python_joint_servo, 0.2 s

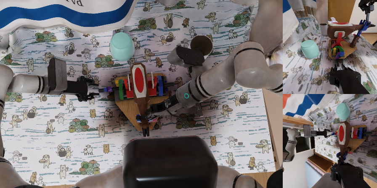R joints 46 85 -107 -111 -83 -84 -117, 194 -7 227, -21 60 -78, 4 -79 -61, 11. L joints -28 -87 111 46 72 76 -74, 324 186 49, 3 -71 -71, -100 -4 0, 29. Camera 109 28 964, 20 -1 -98, -7 -100 0
right.servo_j([0.806, 1.485, -1.873, -1.945, -1.454, -1.466, -2.050])
right.gripper.move(0.011)
left.servo_j([-0.483, -1.511, 1.932, 0.810, 1.258, 1.322, -1.290])
left.gripper.move(0.029)

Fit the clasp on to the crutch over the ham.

right.servo_j([0.657, 1.494, -1.845, -1.940, -1.429, -1.431, -2.193])
right.gripper.move(0.000)
left.gripper.move(0.030)
